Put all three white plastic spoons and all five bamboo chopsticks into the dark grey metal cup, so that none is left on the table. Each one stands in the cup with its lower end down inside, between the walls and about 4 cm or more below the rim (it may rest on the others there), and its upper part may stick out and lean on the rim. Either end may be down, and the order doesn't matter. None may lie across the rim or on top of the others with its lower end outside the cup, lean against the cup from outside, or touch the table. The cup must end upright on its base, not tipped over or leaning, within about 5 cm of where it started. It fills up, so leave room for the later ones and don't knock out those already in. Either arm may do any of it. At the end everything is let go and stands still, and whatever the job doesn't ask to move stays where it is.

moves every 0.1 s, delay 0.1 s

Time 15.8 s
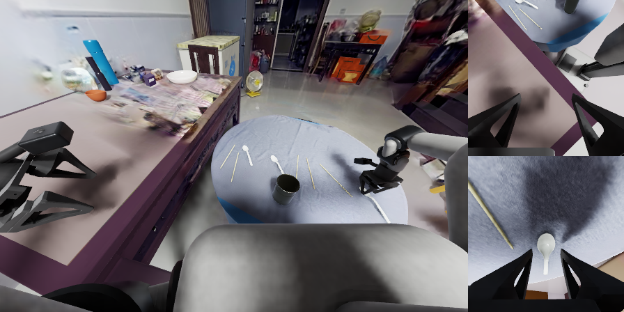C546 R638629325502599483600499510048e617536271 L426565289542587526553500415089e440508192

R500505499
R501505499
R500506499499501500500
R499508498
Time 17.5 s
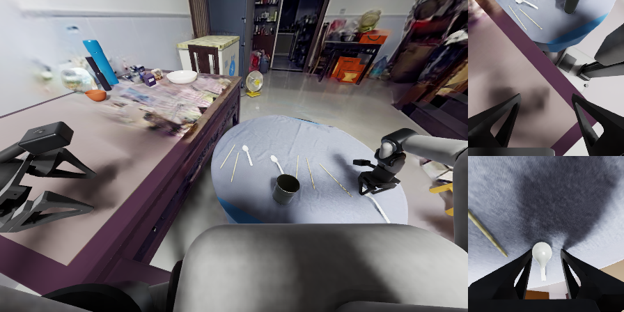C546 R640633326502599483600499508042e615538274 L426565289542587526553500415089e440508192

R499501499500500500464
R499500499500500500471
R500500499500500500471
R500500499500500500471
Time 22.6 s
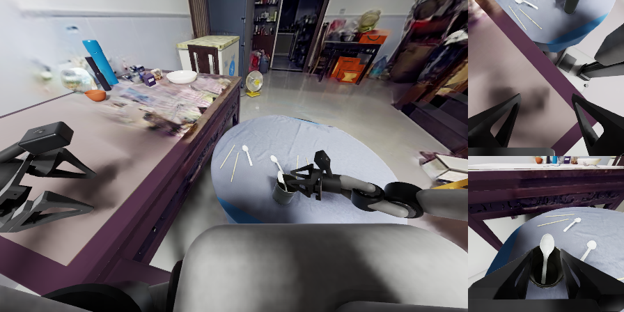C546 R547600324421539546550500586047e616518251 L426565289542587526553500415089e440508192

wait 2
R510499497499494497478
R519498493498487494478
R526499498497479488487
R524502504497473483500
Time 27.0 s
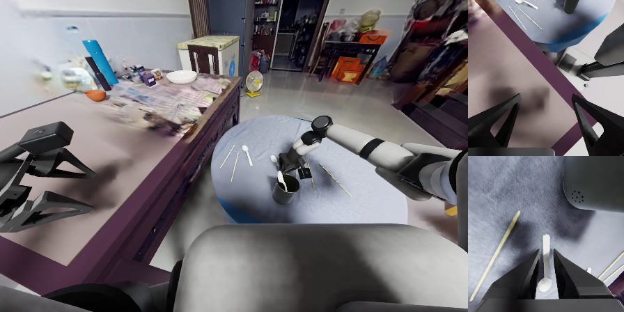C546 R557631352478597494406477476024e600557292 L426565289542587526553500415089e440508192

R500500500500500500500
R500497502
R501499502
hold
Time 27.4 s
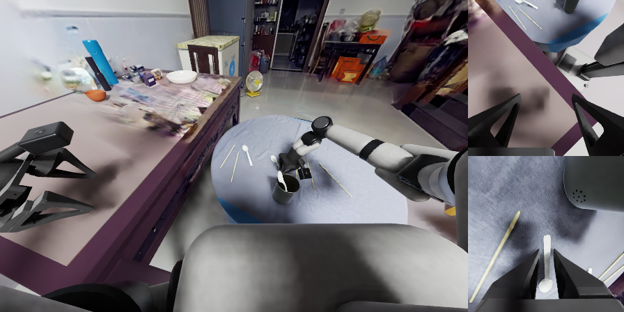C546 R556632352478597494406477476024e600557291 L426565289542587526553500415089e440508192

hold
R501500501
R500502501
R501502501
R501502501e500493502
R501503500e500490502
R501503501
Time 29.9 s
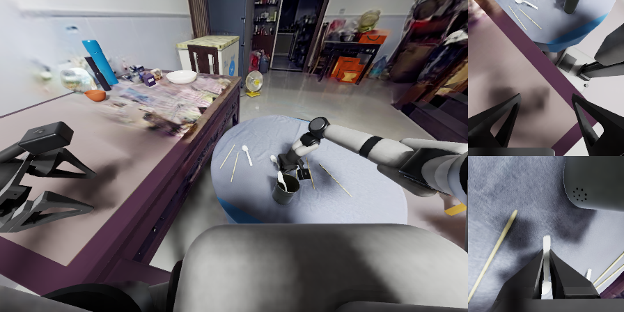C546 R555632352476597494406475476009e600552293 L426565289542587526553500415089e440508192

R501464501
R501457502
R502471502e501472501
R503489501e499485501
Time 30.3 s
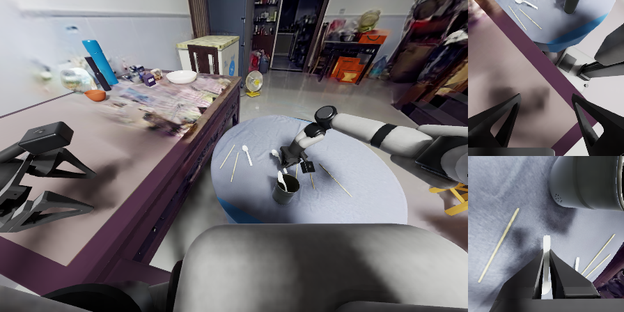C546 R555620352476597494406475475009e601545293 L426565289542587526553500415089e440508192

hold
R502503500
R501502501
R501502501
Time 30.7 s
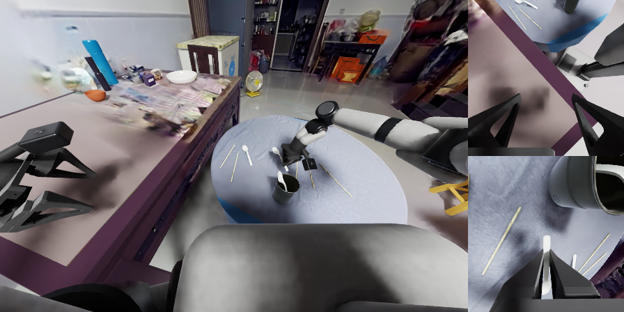C546 R555618352476597494406475475009e601542293 L426565289542587526553500415089e440508192

hold
hold
hold
R499490497499508499491
R497480494498516499491
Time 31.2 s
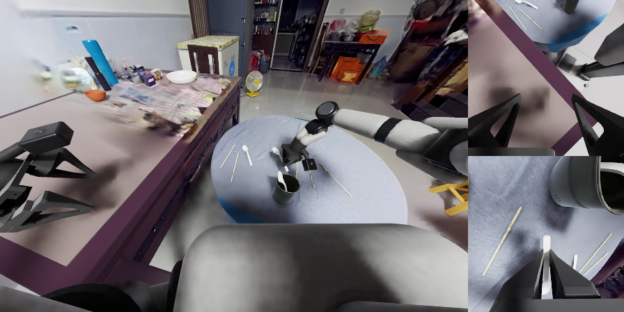C546 R555619351476597494406475477009e601540292 L426565289542587526553500415089e440508192

R498467494495525498491
R498459496492531497491
R496461493489531498491
R496466492489531499491
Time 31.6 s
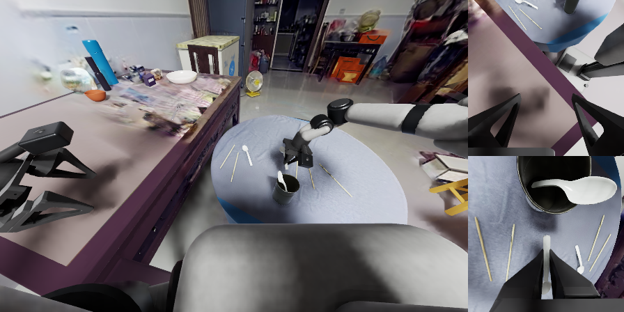C546 R553609348476597492404477516009e603527287 L426565289542587526553500415089e440508192

R496469491488531501491
R495471489487530503491
R495472490488530505491
R495473488488529506491
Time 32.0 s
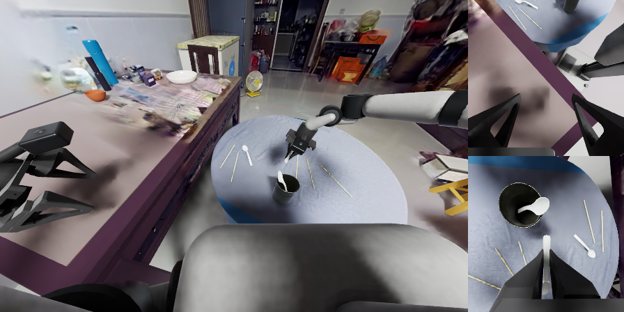C546 R551598344468594487422481559009e605517280 L426565289542587526553500415089e440508192

R495474488488529508491
R494473488489530510491
R494475488490530512491
R493475489492528513491
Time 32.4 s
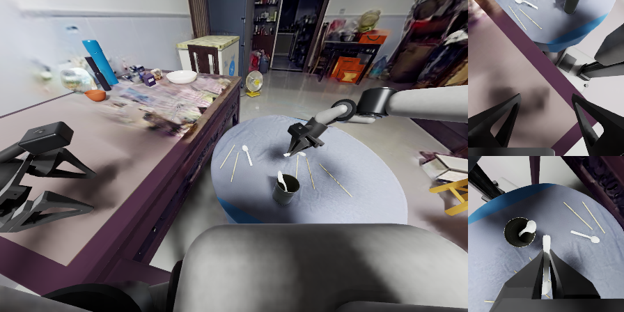C546 R549588340452587489456487589009e608511270 L426565289542587526553500415089e440508192

R494476490493528514491
R493475489494529516491
R493475488495529518491
R493476487497529520491
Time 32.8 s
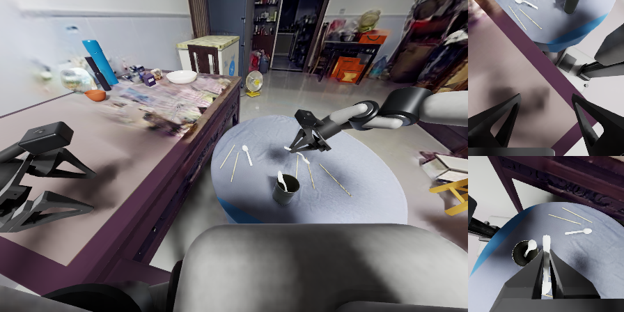C546 R546579336433574505497491600009e610507257 L426565289542587526553500415089e440508192

R492477486499524523491
R493477485501519525491
R491482484504508530491
R491491480505499533491
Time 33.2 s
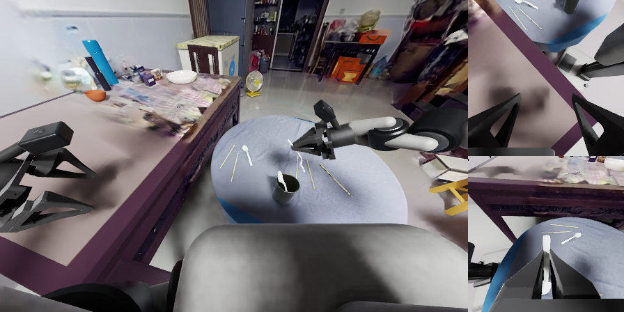C546 R543570330417549527529495596009e612507244 L426565289542587526553500415089e440508192

R496516484503496524491
R499534489501497515491
R500541493500498507491
R502541494500499503491
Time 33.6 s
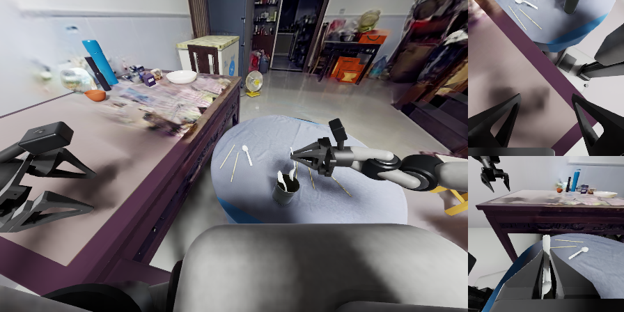C546 R542577325406523526527499596009e614513249 L426565289542587526553500415089e440508192

R505539497
R505538498
R503532497
R502524498
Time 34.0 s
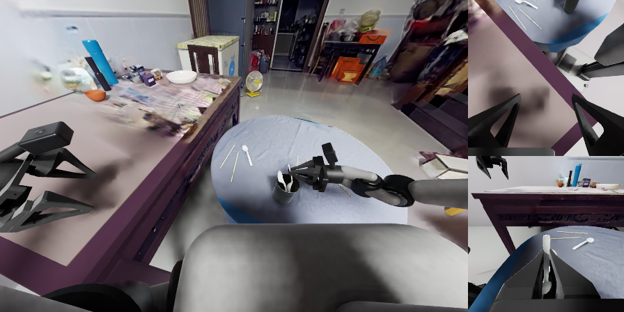C546 R545594323406522526527500596009e615521258 L426565289542587526553500415089e440508192

R500509501501499502520
R499500503501500501520
R498495503501500501517
R498495503
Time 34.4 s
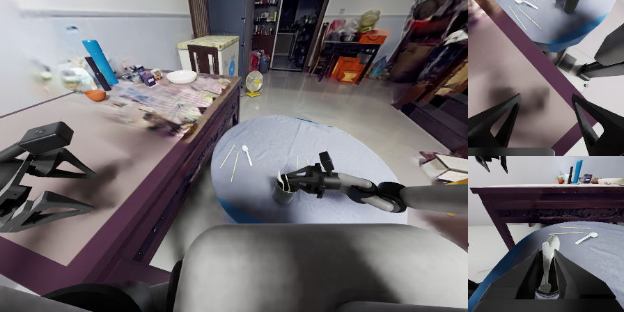C546 R546600323406522526527501596026e615525261 L426565289542587526553500415089e440508192

R499496503
R499496502
R499496502
R499497501
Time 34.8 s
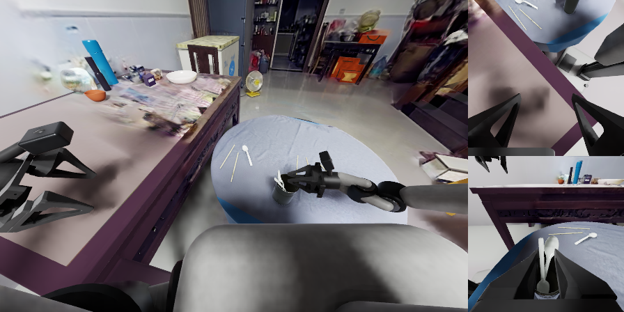C546 R546599323406522526527501596027e615525261 L426565289542587526553500415089e440508192

R499497501
hold
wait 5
R514498500499500496500
R528496501498500491500
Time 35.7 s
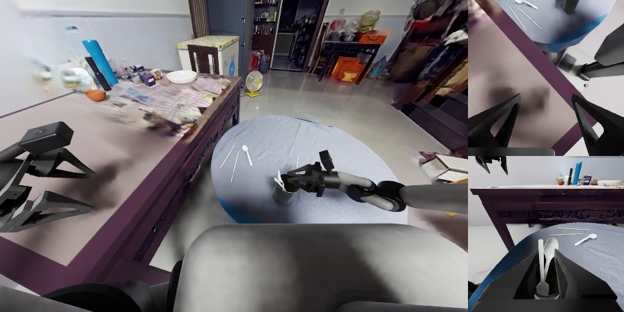C546 R546599323406522525526501597027e615524260 L426565289542587526553500415089e440508192

R530498514495499479500
R522500524493497470500
R506495530496488469500
R499497528498481472500
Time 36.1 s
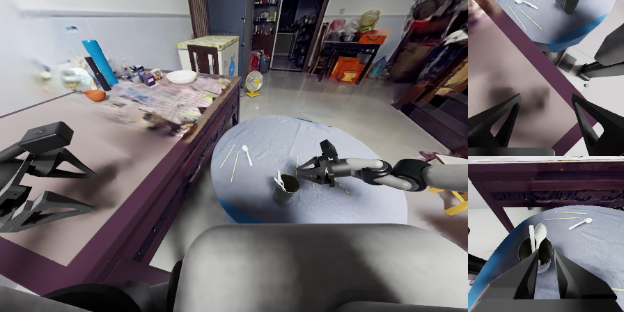C546 R555598329416550519523501597027e614516257 L426565289542587526553500415089e440508192

R493503529499477473500
R493508529499476472500
R489508530501476473500
R486506531504476475500
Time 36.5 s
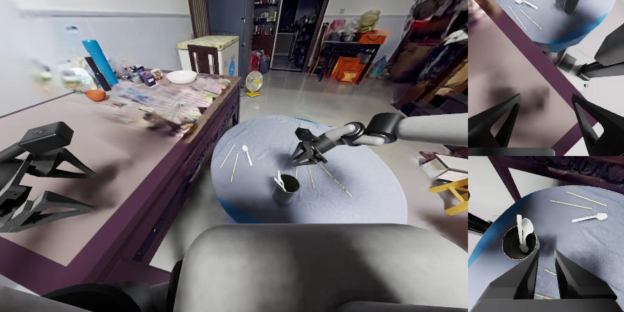C546 R553598340438579494491500600027e609514269 L426565289542587526553500415089e440508192

R486508530506475476500
R486510530508475476500
R485509530510475478500
R484508529511476480500
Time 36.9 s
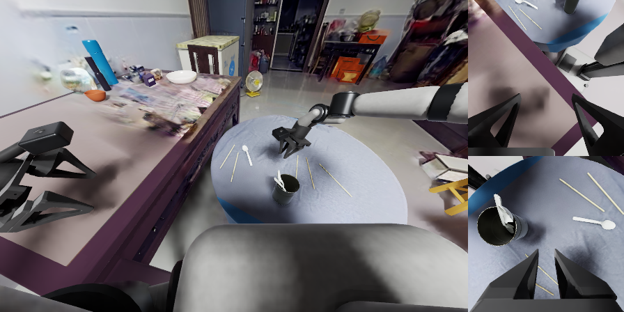C546 R548601352471595487457500590027e600516285 L426565289542587526553500415089e440508192

R483509529513474482500
R481510529514473483500
R479513527515472484500
R479514527517471486500
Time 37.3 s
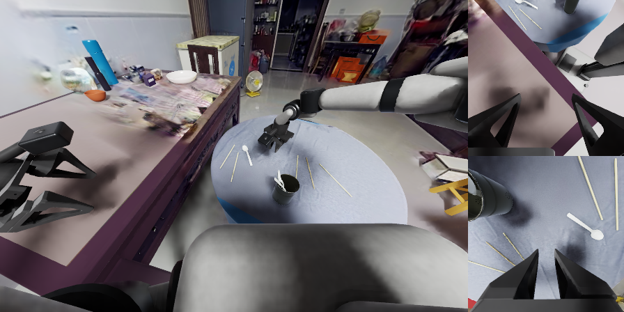C546 R541604363499600500427499568027e589517295 L426565289542587526553500415089e440508192

R478517524517471489500
R480518521516472491500
R479521518515471494500
R478526515514469495500
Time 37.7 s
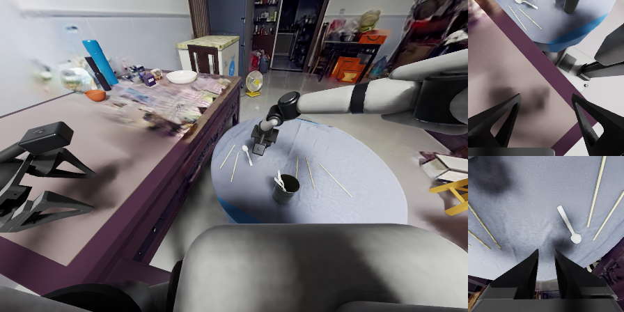C546 R532608373508596526406499533027e581520301 L426565289542587526553500415089e440508192

R478535504508468498500
R476540496502467499500
R483541485499475499500
R488540476499484500500
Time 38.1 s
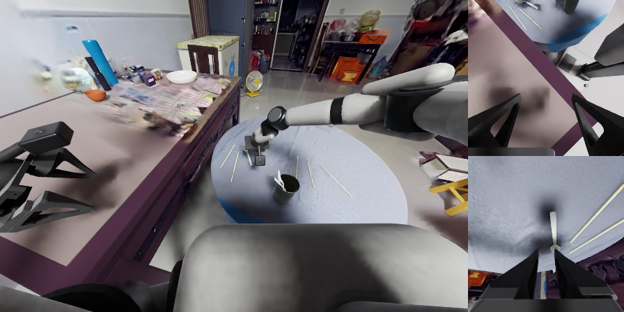C546 R523620375497593538400500490027e576526304 L426565289542587526553500415089e440508192

R493526481499492500500
R498511494
R501501503
R501499504
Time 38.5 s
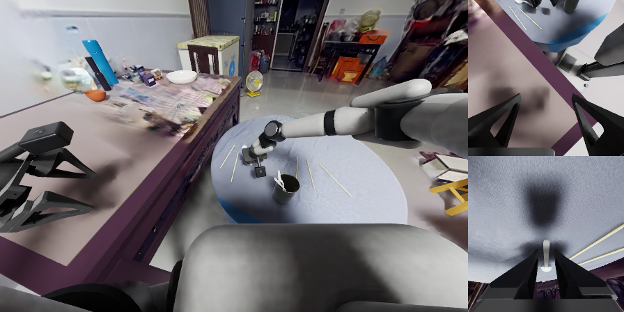C546 R520630369493594534402500480027e575531305 L426565289542587526553500415089e440508192

R500500503
R500500503
R500500502
hold
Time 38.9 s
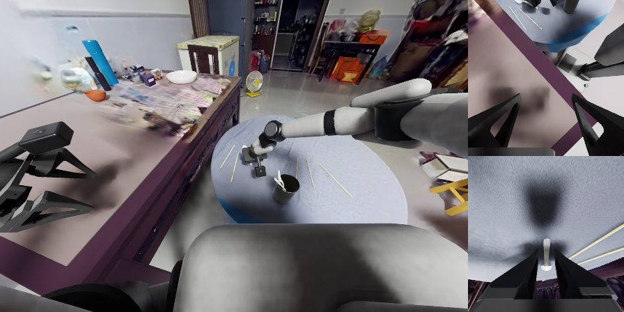C546 R520629369493593535402501479027e575531305 L426565289542587526553500415089e440508192

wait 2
R500502502
R500504503501501501500
R500505502
R499507500
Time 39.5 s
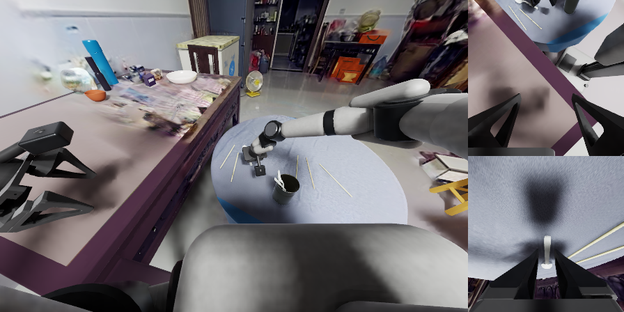C546 R520629371493593537402500480027e575531305 L426565289542587526553500415089e440508192

R500507499500501500500
R499506499
R499506499
R499507498
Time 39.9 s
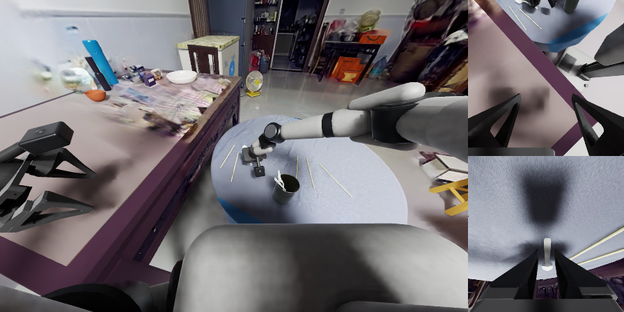C546 R520631371493592538402500481027e575532305 L426565289542587526553500415089e440508192

R501506498
R501506499
R501506499
R501506499
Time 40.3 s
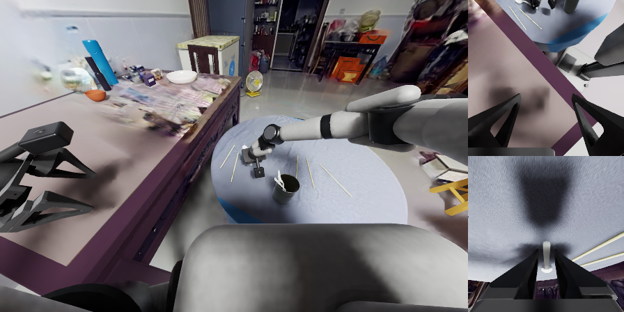C546 R520632371493592538402500481027e574533305 L426565289542587526553500415089e440508192

R500500500
hold
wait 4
R500500499500500500473
R500501499500500500473
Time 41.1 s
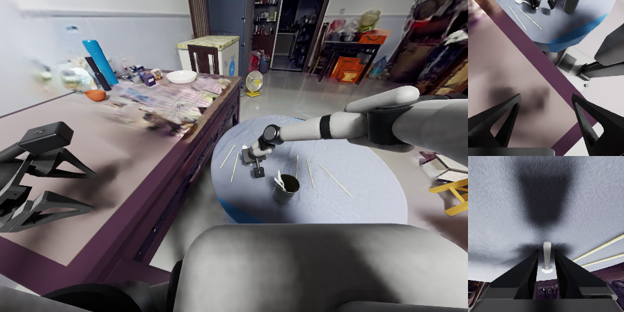C546 R520633371493592538402500481021e574533306 L426565289542587526553500415089e440508192

R500501499500500500485
R500501499500500500491
R500501499500500500491
R500500499500500500491
R500489499
R500479499
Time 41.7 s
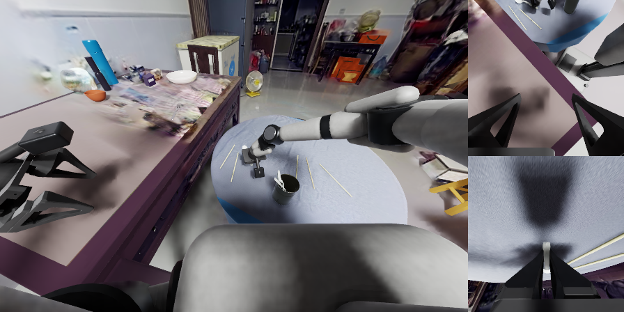C546 R520632371493592538402500481009e575533305 L426565289542587526553500415089e440508192

R501465501
R502456505
R502470504
R502488503
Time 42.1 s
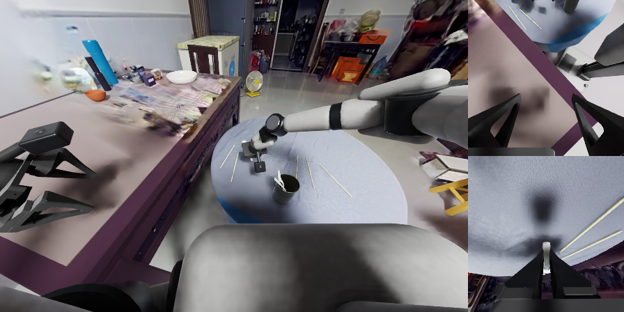C546 R519621371492592538402500480009e577527304 L426565289542587526553500415089e440508192

R502500498
R502502497
R502502498
R502502498
R502502498
R502501499
hold
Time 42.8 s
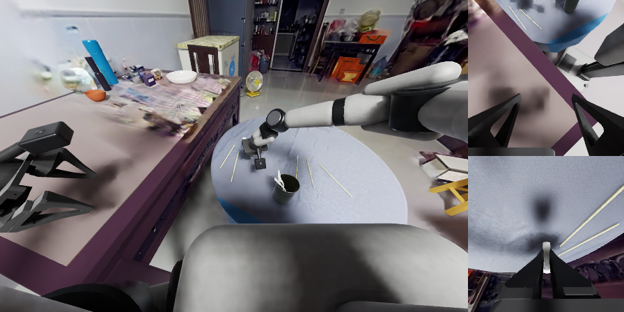C546 R519618372492592539402500481009e577525303 L426565289542587526553500415089e440508192

hold
hold
R503489495499508500491
R505479490498516500491
R507467488495524500491
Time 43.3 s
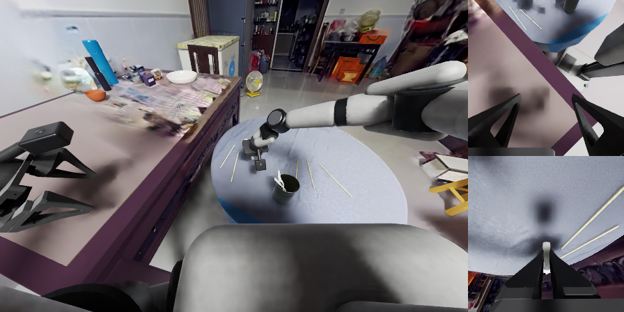C546 R520618368496593536401500488009e578524302 L426565289542587526553500415089e440508192

R510462488492530500491
R508461489491532502491
R507464488490531503491
R508468487490531505491
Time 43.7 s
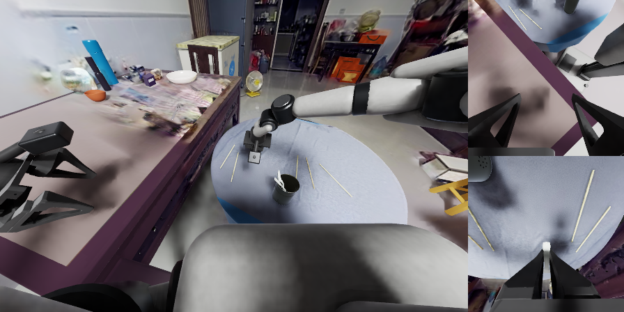C546 R524605361507597521404501528009e583517299 L426565289542587526553500415089e440508192

R509470487490532506491
R508470487491532508491
R508470486491532509491
R508471486492531510491
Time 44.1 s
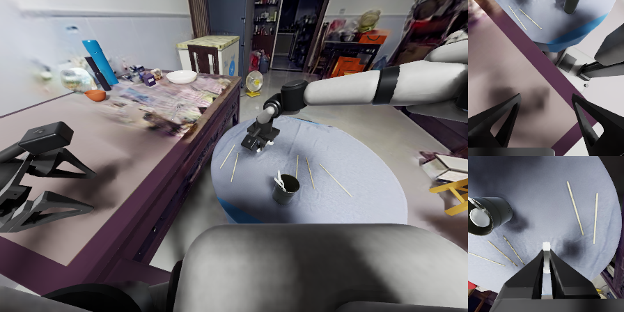C546 R526595354503600502426501567009e587513294 L426565289542587526553500415089e440508192

R509472487493530511491
R509473487494531513491
R509473488495532514491
R509474488497531515491
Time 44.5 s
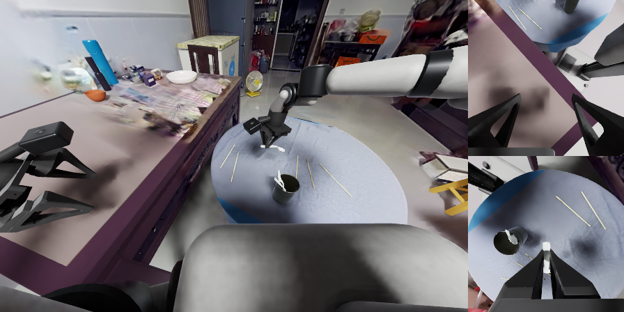C546 R529585346484598492460502592009e595509286 L426565289542587526553500415089e440508192

R509475487499530515491
R511476486500529516491
R512477486501529517491
R514478484503527520491
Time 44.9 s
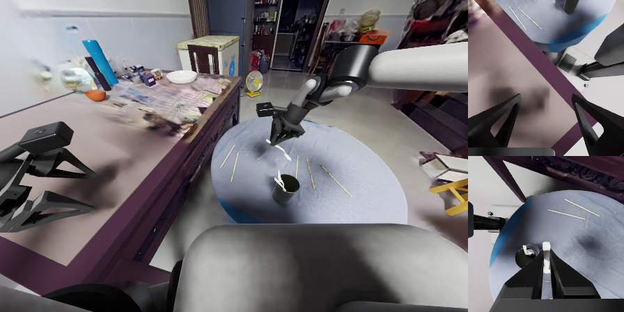C546 R531575340460591500499500600009e603506273 L426565289542587526553500415089e440508192

R516480481504525522491
R519484477506515527491
R521490473508506530491
R521514477505503523491
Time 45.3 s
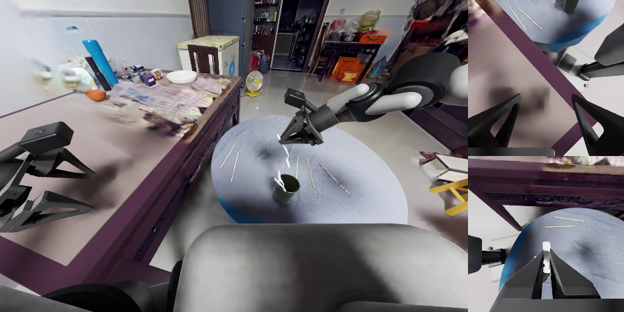C546 R535567331431570518524499597009e611505251 L426565289542587526553500415089e440508192

R518532485504503514491
R511540492502501506491
R512542498
R512541501
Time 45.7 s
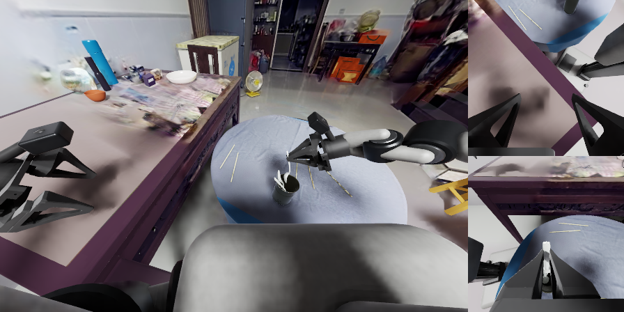C546 R540578324419555522526500597009e613508243 L426565289542587526553500415089e440508192

R508541499
R507538498
R506530500
R503516500500500499520
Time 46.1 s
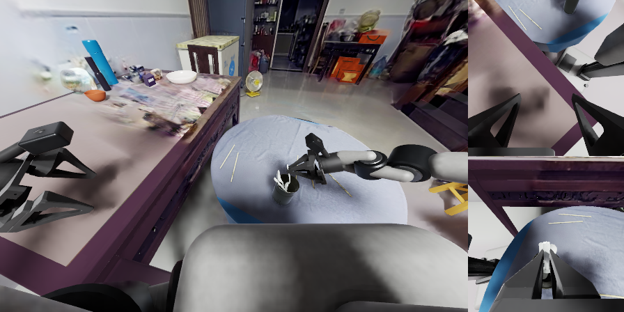C546 R544592324420555522526500596009e614512249 L426565289542587526553500415089e440508192

R502507501500500499520
R501502501501500499517
R501501502
R501501502
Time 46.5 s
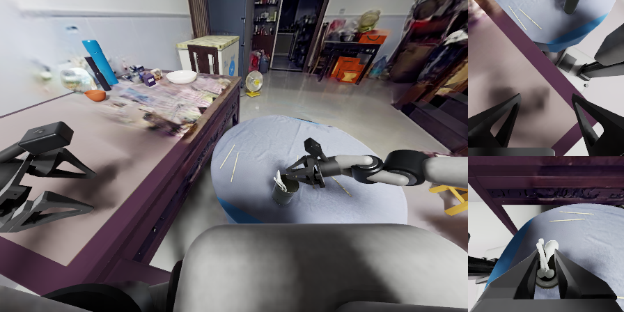C546 R544595323420555522526501596027e615514250 L426565289542587526553500415089e440508192

R501501502
hold
hold
hold
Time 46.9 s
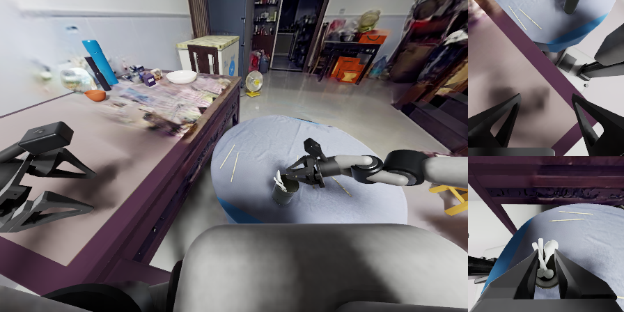C546 R544595324420556522526500596027e615514250 L426565289542587526553500415089e440508192

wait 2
R513499500499494497500
R526497499499488494500
R534499507499480488500
R534503513500474485500
R527509519501471484500
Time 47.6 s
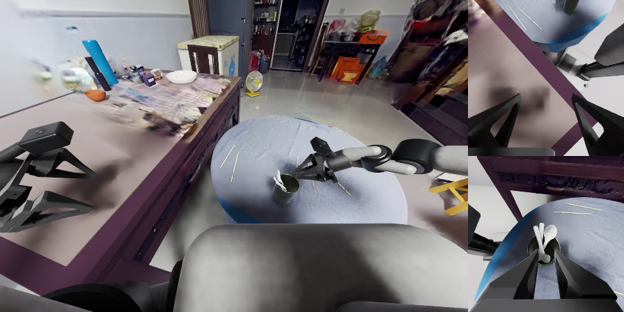C546 R555596325425565505506500600027e615514252 L426565289542587526553500415089e440508192

R520513518501470485500
R516516521503469485500
R515520522504469485500
R512523523506470486500
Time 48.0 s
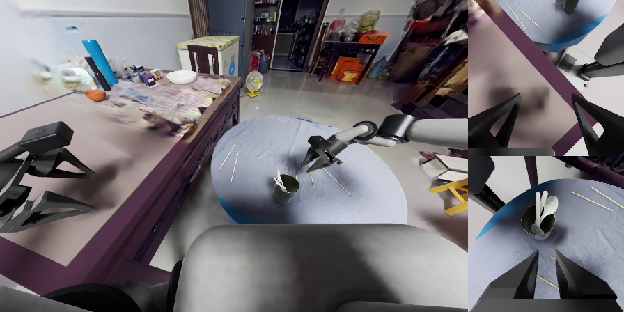C546 R565601334446582481464499593027e613519266 L426565289542587526553500415089e440508192

R511525524507470487500
R510528524509470488500
R509531524510470489500
R506536521511471490500
